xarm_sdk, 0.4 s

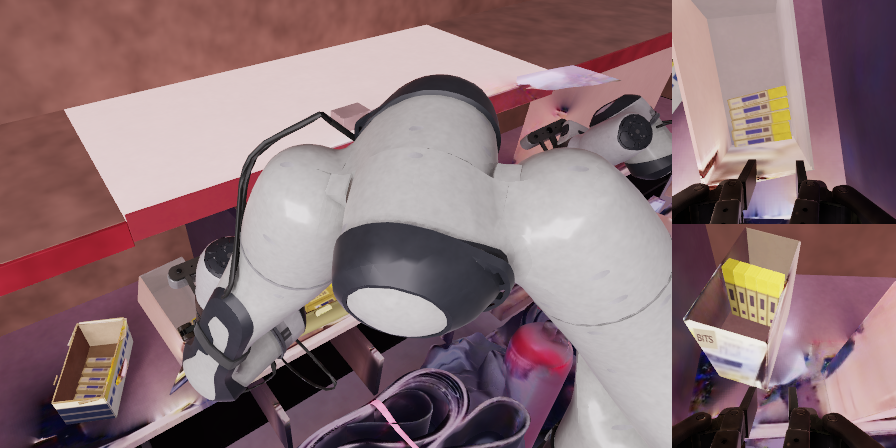R 506 -288 188, 66 -16 -73, -12 -99 11, 29. L 594 511 121, 45 -2 -89, -5 -100 0, 36. Camera -31 690 875, 62 -47 -63, -61 -80 0
right.set_servo_cartesian([505.6, -287.8, 188.1, 171.7, -42.2, -1.3])
right.set_gripper_position(284)
left.set_servo_cartesian([594.2, 511.1, 121.1, 180.0, -27.1, -2.6])
left.set_gripper_position(351)

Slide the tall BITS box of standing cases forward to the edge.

right.set_servo_cartesian([541.4, -283.9, 204.6, 177.1, -48.5, -13.6])
right.set_gripper_position(285)
left.set_servo_cartesian([594.0, 511.2, 121.3, 179.9, -27.0, -2.6])
left.set_gripper_position(350)
